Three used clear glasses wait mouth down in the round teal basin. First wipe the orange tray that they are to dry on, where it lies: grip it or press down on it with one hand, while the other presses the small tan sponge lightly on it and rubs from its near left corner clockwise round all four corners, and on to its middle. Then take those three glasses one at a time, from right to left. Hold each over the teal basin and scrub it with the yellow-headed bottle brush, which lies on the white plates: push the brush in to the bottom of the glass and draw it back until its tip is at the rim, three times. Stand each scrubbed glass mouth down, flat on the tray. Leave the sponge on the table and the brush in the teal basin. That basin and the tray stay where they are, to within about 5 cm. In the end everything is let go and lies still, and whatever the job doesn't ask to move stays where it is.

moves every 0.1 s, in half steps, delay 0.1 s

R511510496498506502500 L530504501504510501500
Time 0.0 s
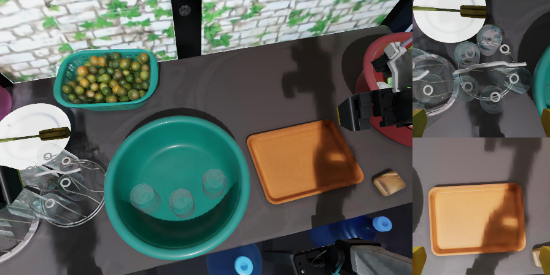C564 R580602316492589545598500517094 L404600276488587548597500524094

R521518493493514503500 L561510499506518501500
R519516493495514503500 L557506499508516501500
R519514493497514504500 L559500495512516500494
R522516491495516503500 L567502498512518500494
R524514492497518504500 L580508496512522500500
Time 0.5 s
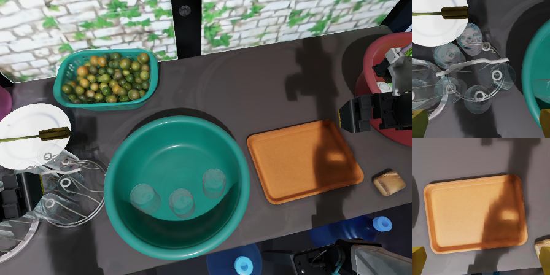C564 R583606315493591541599503510094 L414602276493586551599500513090

R528514490497520504500 L583508497512522500495
R532518489497522504500 L582508495512520500500
R532516489497522504500 L576508496512518500500
R530516489497522504500 L575510498512518500500
R532518487497522504500 L575512498510518500500
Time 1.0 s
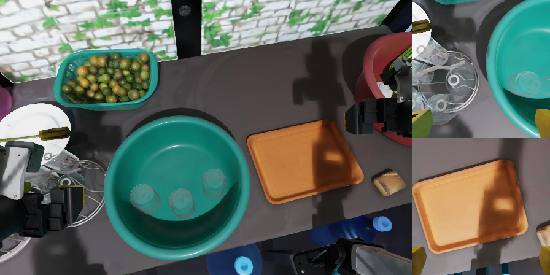C564 R589611313496593536600506497094 L433605276504582558600500493084

R530518489497522504500 L574510495510518500500
R530516489497522504495 L572512495510516500493
R532516489497522504495 L574510495512518500493
R532518489498522502500 L569510497512516500500
R532520489497522504500 L571512497512516500500
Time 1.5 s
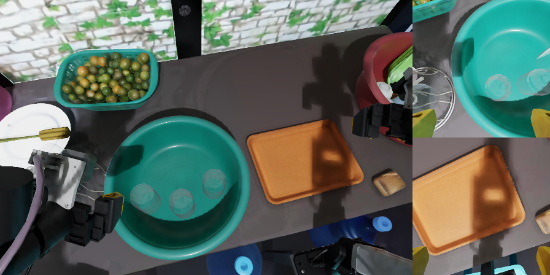C564 R595617311498595531598508482090 L451608276515578561597501474078

R532522489497524504500 L573514497512518500500
R532520491497522504500 L569512497510518500500
R530520491495522503500 L569514497510518500493
R532522491495522503500 L573516499510518500493
R532526493493522503500 L573520499508518501500
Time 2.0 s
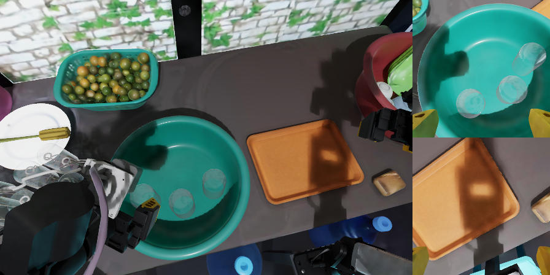C564 R601622308500596527594509467090 L468610276527572563591503458073

R533530493491522503500 L573524499508520503495
R533530493491524503500 L575524500510520502495
R534530491491524503500 L573524499510520504500
R534528491491524503495 L573526499508522503500
R536530490491524503495 L575526500510524504500
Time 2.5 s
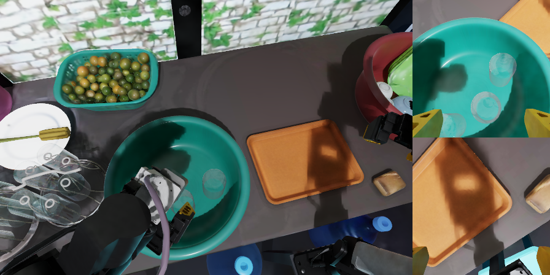C564 R608628306500598520587510451088 L486615276538568563582505444067

R536530491491522503500 L573526497509524506500
R534530489491522503500 L576526494511526508493
R534530491491522503500 L580528496511528506493
R534530491491522503500 L576528496511526506500
R536530490491522503500 L574532493511528508500
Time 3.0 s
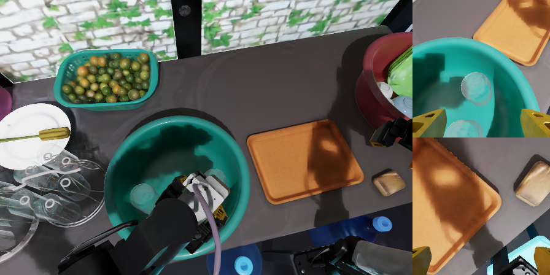C564 R614633304500599515579509439085 L502618277548564560573509432060

R536532490491524503500 L580530492511530506500
R534530489491522503500 L578530492509530506500
R534530489491522503500 L579532490509530506492
R534532487489524502500 L585526489512534504492
R534532487489522502500 L585520487512534504500
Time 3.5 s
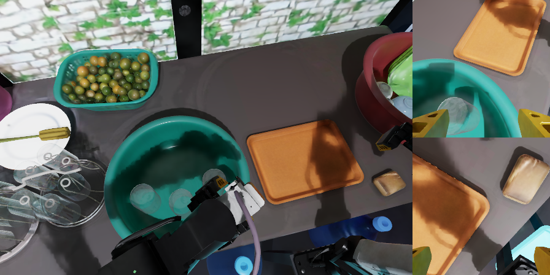C564 R620639302499600509569508428085 L517624277555561557562516423054

R534532487489522502495 L587518487512534504500
R536530488491524503495 L595508491512534498500
R534530489491522503500 L594498493513534496500
R532530489491522503500 L595500491513536496493
R530526491491520503500 L593500488513534496493
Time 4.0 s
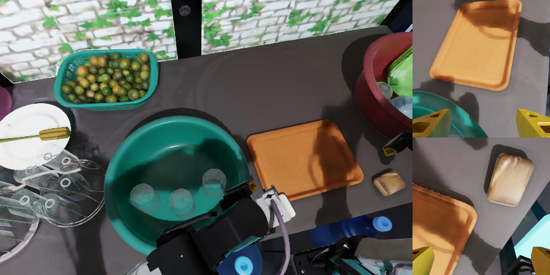C564 R626644299496600503557505418081 L533632277563560549547521414051

R528522490492518501500 L587498487513532496500
R523518494494514499500 L571494487511528498500
R523512498496512497500 L562490490511524496500
R521512497496510497500 L558484491509522493500
R521510497496510499500 L552486490509520495500
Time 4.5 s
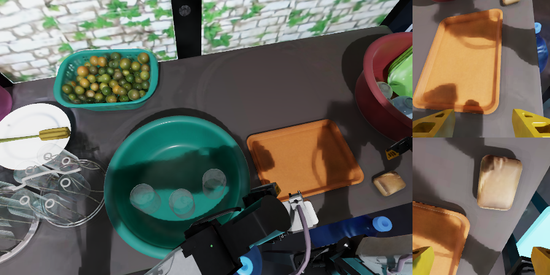C564 R630649298494600499549502413081 L545636276569559543534526410046

R519508497496508499500 L546486491507518495500
R518506499498508498500 L542484490507516495500
R518502501501506496500 L542484492507516493500
R518502501501506496500 L540484492507516493500
R518504501498506498500 L538486492505514495500
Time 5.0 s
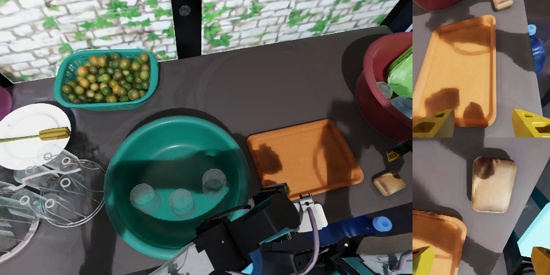C564 R631650297493600497545501411081 L550637276571558540529528408046

R518504501 L538486490505514495500
R516502501 L532482491505512495500
R516496502 L526482490505510495500
R515496504 L524480492503510494500
R514496504 L522480491503508494500
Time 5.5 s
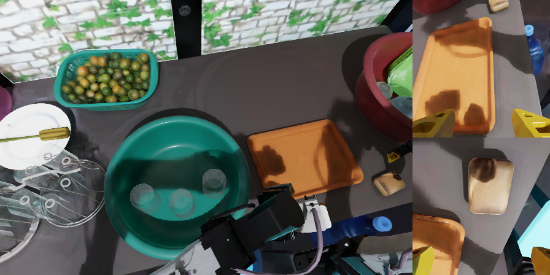C564 R632652296492600496543500410081 L552638276572558538526529408046

R514496504 L522480491503508494500
R514494504 L521482493503508494500
R511494506 L517486493503508494500
R509496506 L511492496
R504498503 L505498497
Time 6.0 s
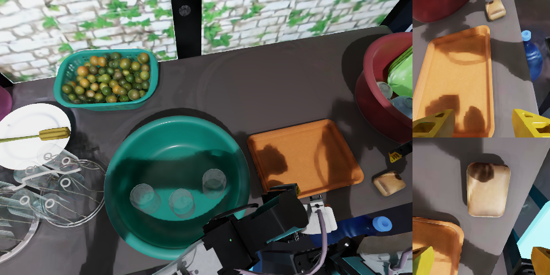C564 R633651296493600496543500410081 L554636275575555537524529407046

hold
hold
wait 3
R502512500
R504524499500504500500
R507552495498506502500
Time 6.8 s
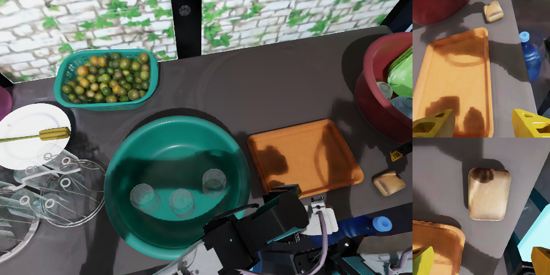C564 R635651297495600498543500410081 L555636275575555536523530407046

R504580488495508505500
R493576481491508509500
R491574478491506509500
R498572486493504507500
R500570486493502507500
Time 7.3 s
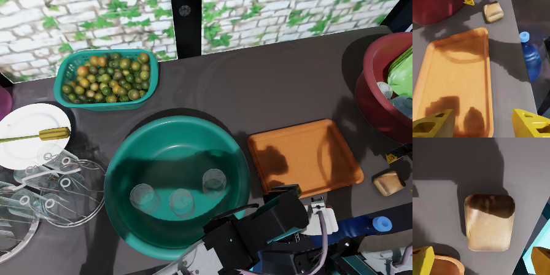C564 R639662299497600500539501408081 L555636275575555536523530407046

R494564485493502509500
R490546484493500507500
R488536486495498507500
R482530485493498507500
R480520483495498507500
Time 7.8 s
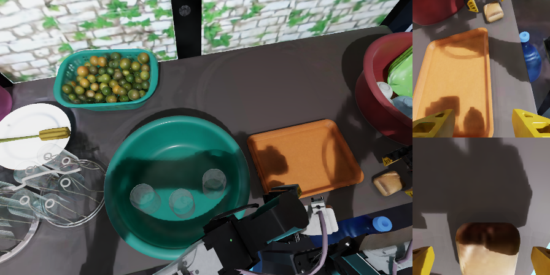C564 R642670299497600500537501407081 L555636275576555536523530407046

R480518485495498507500
R480516485495498507500
R480516485495498507495
R484514487495498505495
R489508492497498504490
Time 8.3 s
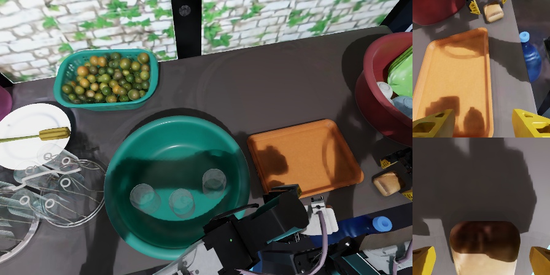C564 R640672298495600498536500407077 L555636275576555536523530407046

R494504497500498502490
R498502500500498502490
R498500502500498500490
R498500502500500500490
R498498502500500500490
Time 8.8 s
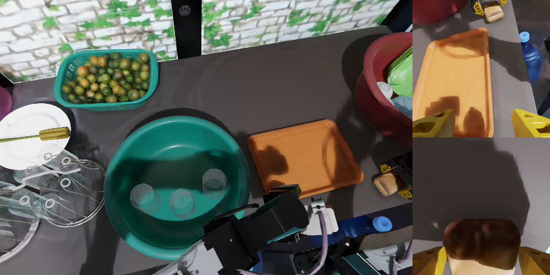C564 R640673297494600497537499407058 L555636275576555536523530407046

R500498502500500500490
R500498502500500500490
R500500502500500500490
R500500502500500500490
R500498500500500500495
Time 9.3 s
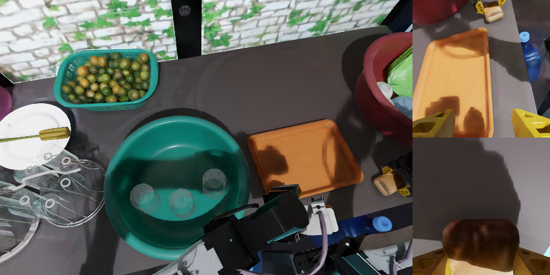C564 R640673297494600497537499407046 L555636275576555536523530407046

R502498500500500500495
R498484498502500500495
R493470495502500500505
R481444489502496498500
R477420490505494495500
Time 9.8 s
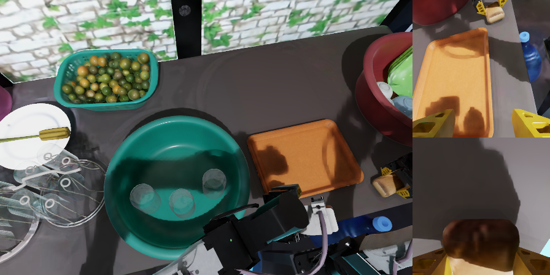C564 R638672295491599494537498407046 L555636275576555536523530407046

R485416496509492491500
R471434506509480491500
R453450513509466493500
R435464514507454495500
R426478509505448497500
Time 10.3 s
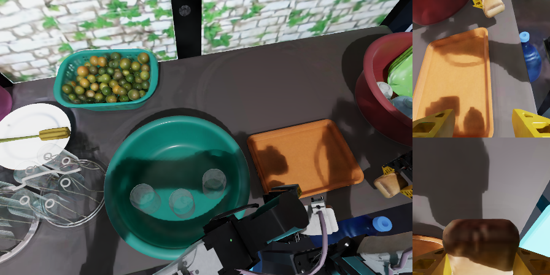C564 R630661294493600495547499412046 L555636275576555536523530407046

R424488506502446498500
R424490504502446498500
R426490505505446497500
R426490505505446497500
R428490505505446497500
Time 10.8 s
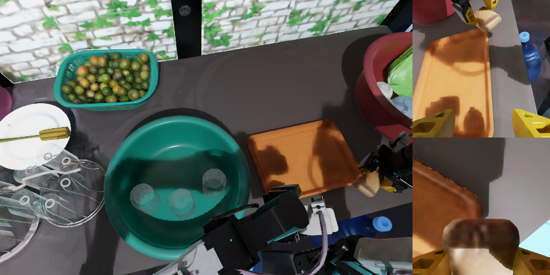C564 R614660297494600494575500434046 L555636275576555536523530407046

R428490505503448496500
R430492505505448497500
R431492503503448496500
R431492503503448496500
R430492505505448497500
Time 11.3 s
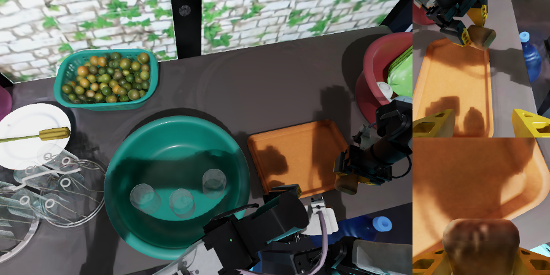C564 R598660299496600493594501465046 L555636275576555536523530407046

R429492503504448499500
R431492503504448499500
R431492503504448499500
R431494503504450499500
R430494505504450499500
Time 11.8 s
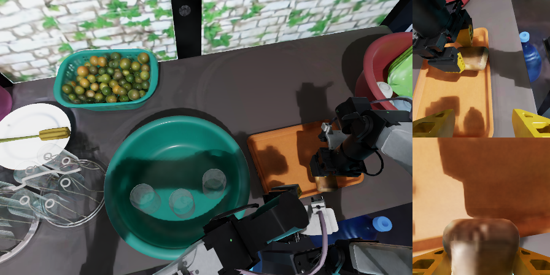C564 R581660300499600492600501501046 L555636275576555536523530407046

R430494507504450499500
R431494511502448498500
R430494517504448499500
R429492525506448499500 L512506504
R427492525508450501500 L523514508
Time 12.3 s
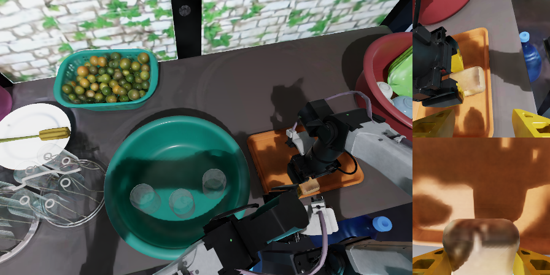C564 R566661298502599490594502535046 L555636275576555536523530407046

R443500525508460501500 L546528513
R460508522508472501500 L564540516
R475510520508480501500 L563540514
R483506516506488501500 L562540516
R493504509504492499500 L566536519
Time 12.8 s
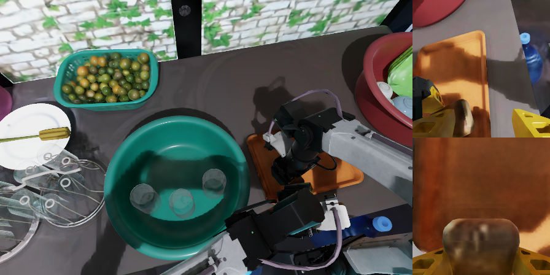C564 R557664301503600492584502554046 L565643278576555535521530407046

R497506506504494499500 L570534521
R497508506 L568542521
R500512500 L568548521
R501514496 L562550520497496504500
R501514494 L557556523495496503500
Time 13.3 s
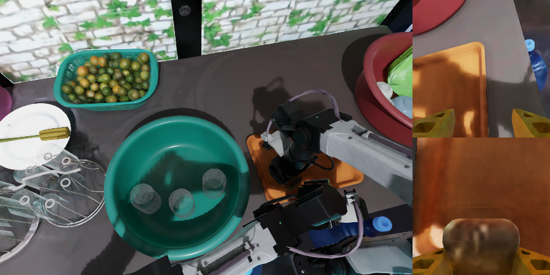C564 R556665302503600494583501556046 L581650282577554535521531407046

R501516494 L554560527
R501514494 L543552525
R501516494 L532558525
R501516496 L528554529
R501512494 L518542525
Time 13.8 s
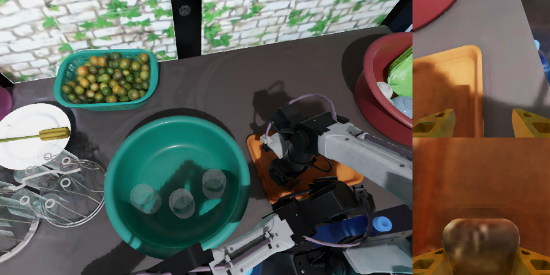C564 R556668302503600494583501556046 L592660287576554535522530407046

R501514494 L509536520
R501516494 L505530517
R503518494 L501530516
R503520492 L496538515
R501518494 L491542517
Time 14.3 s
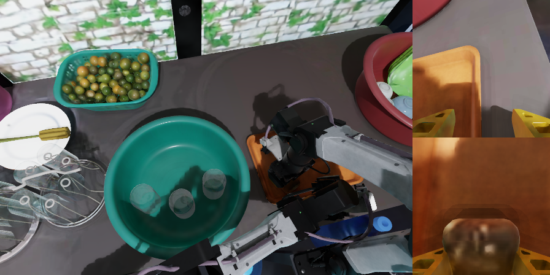C564 R557671301503600495583501556046 L595665289576554535522530407046

R501514494 L491540519
R501512496 L491536521
R501512496 L491532521
R501514494 L489532520
R503514494 L491532521
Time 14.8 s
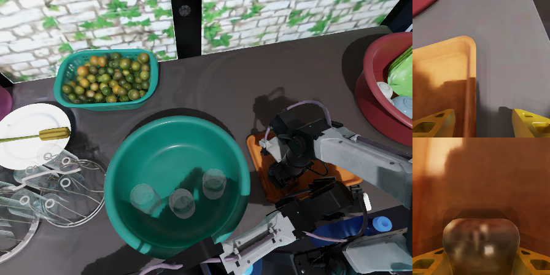C564 R557673301503600495583501556046 L595669289576555536522530407046

R503516494 L491532521
R503516492 L491528519
R503514492 L491522517
R503514492 L492518515
R503514492 L492518515
